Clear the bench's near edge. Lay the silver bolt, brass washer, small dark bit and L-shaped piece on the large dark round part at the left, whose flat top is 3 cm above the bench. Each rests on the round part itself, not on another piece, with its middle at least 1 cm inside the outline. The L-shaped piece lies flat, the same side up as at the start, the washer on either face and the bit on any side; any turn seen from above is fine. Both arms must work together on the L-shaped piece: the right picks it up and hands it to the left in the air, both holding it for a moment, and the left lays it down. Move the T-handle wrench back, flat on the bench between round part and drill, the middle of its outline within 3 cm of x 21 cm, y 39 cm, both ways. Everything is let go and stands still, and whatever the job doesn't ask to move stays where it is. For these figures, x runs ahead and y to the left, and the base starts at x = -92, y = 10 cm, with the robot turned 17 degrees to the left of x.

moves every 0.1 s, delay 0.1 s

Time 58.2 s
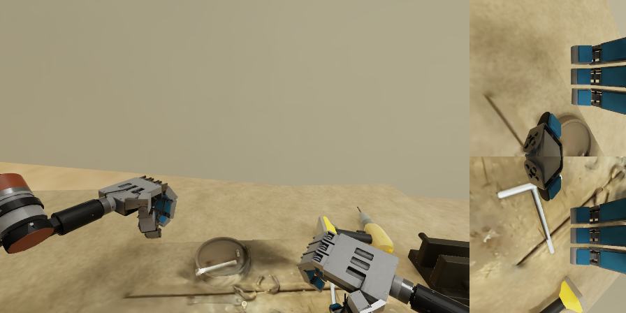C520 R560624348513596525526521406029e649627270 L450602382499600500496500600029e356580305 E500521

R510504501500502498500e496503503 L500498499
R504501500e493505506
Re491505508
Re490506508
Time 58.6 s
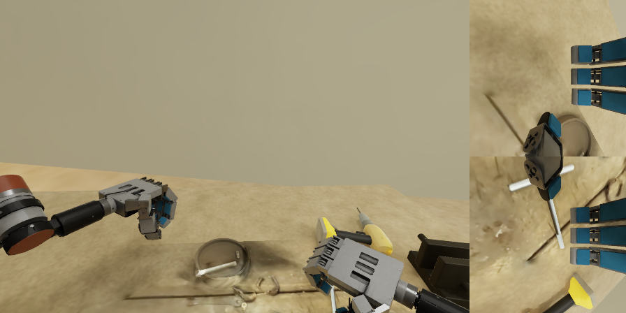C521 R561634344517596524523520405029e647634263 L447610378499600500497500600029e353587302 E500521

Re489506508
Re489507508
R501501501500501500477e507493503
R502503503500501500477e510491504
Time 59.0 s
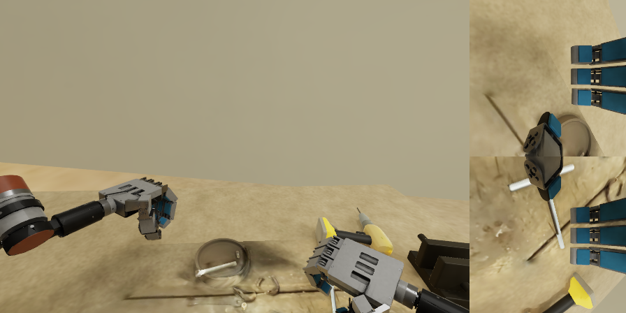C521 R560634344516596524523520405016e648634264 L447610378499600500497500600029e353588302 E500521

R503504504500500499505
R503503503500500499505
R502502503
R501502503e509491504
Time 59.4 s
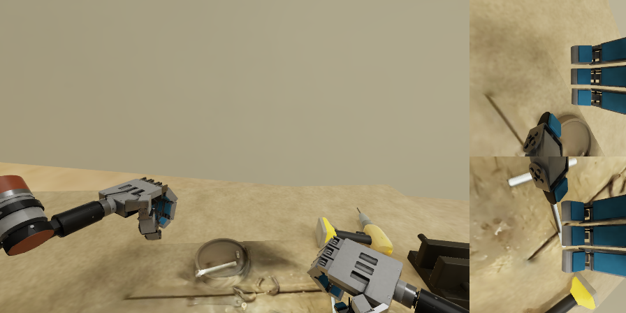C521 R561636345517596524523520405002e650631265 L447610378499600500497500600029e353588302 E500521

R501502502e511489505
R504502503
R502502502
R501502502
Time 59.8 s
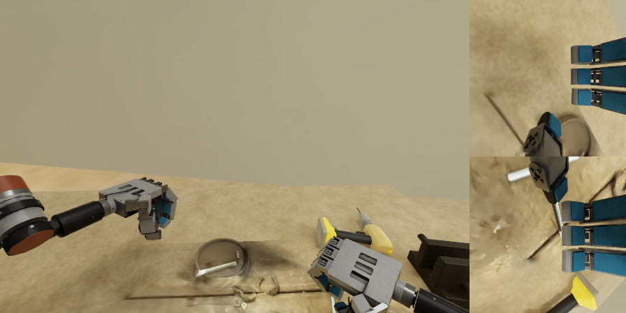C521 R562636346517595524523520405003e653629266 L447610378499600500497500600029e353588302 E500521

R501501501e505494502
R501501501e506493503
R502501503
R501501502
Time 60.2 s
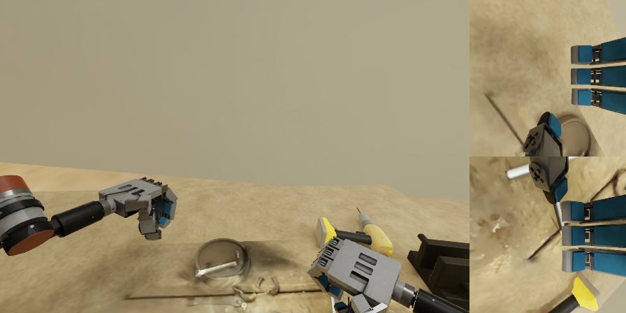C521 R562637347517596524523520405003e654628266 L447610378499600500497500600029e353588302 E500521

R501501501
R502501501
R501501502
R501501502
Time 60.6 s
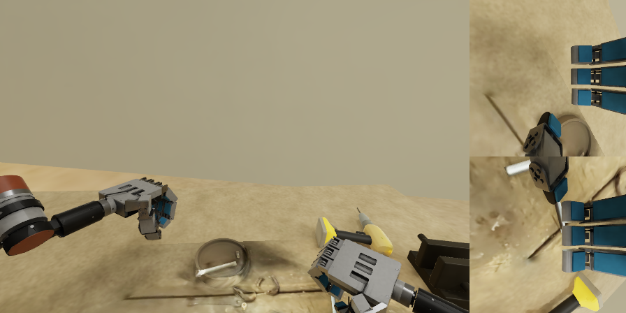C521 R563638347517595524523520405003e655628266 L447610378499600500497500600029e353588302 E500521

R501501501
hold
hold
hold
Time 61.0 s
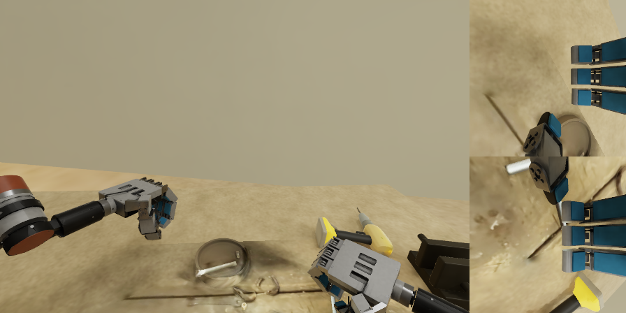C521 R563638348517596524523520405002e654628266 L447610378499600500497500600029e353588302 E500521

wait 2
R499500506
R498500512
R497500514
R497500514
R497500514
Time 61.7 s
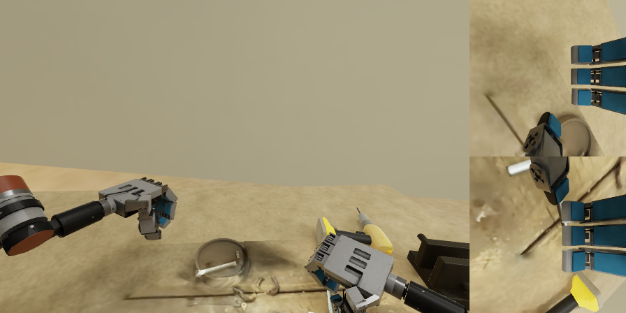C521 R562638353517596524523520405002e653627269 L447610378499600500497500600029e353588302 E500521

R498500514
R498499511e499493510
R497499511e499493510
R497500513
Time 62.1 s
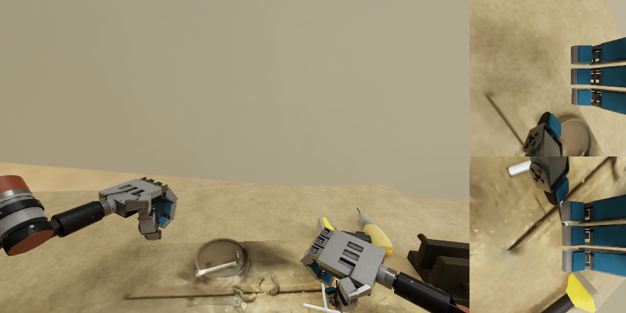C521 R561638358517596524523520405002e651625273 L447610378499600500497500600029e353588302 E500521

R496500514
R496500514
R496500513
R496500513
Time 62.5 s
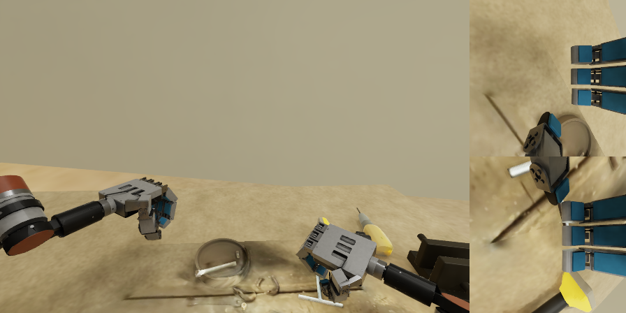C521 R559639364517596524523520405002e649624277 L447610378499600500497500600029e353588302 E500521

R497499509
R497499509
R496500512
R495500513
